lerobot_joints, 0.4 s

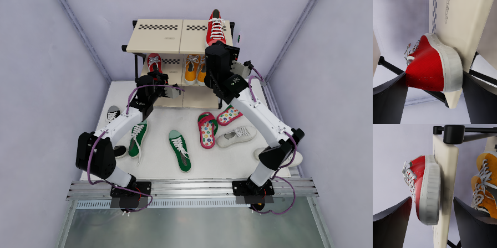R joints 38 100 112 -22 63 96, 457 -114 453, 91 -41 -8, -10 -1 -100, 62. L joints -21 91 68 11 -2 83, 491 161 281, 92 -32 -21, -23 -4 -97, 73. Camera -113 16 849, 50 1 -86, -1 -100 -1
{"right_j1.pos": 37.9, "right_j2.pos": 100.5, "right_j3.pos": 112.2, "right_j4.pos": -22.1, "right_j5.pos": 62.6, "right_j6.pos": 96.4, "right_grip.pos": 71, "left_j1.pos": -21.0, "left_j2.pos": 91.3, "left_j3.pos": 68.2, "left_j4.pos": 10.8, "left_j5.pos": -1.9, "left_j6.pos": 83.1, "left_grip.pos": 83}

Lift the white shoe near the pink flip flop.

{"right_j1.pos": 40.1, "right_j2.pos": 98.2, "right_j3.pos": 110.8, "right_j4.pos": -26.4, "right_j5.pos": 66.6, "right_j6.pos": 99.9, "right_grip.pos": 72, "left_j1.pos": -22.0, "left_j2.pos": 88.4, "left_j3.pos": 68.3, "left_j4.pos": 8.0, "left_j5.pos": -3.4, "left_j6.pos": 83.7, "left_grip.pos": 37}
